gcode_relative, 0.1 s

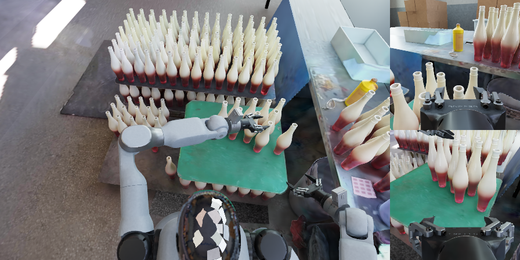R 301 -457 507, 77 29 -57, 36 -93 2, 102. L 557 -335 607, 34 -88 -34, -93 -36 -1, 61. Camera -83 37 1473, 56 -2 -83, -1 -100 2

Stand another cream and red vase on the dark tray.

T2 G91 G1 X2.8 Y-5.0 Z-5.0 A0.0 B0.0 C0.0 S61.3
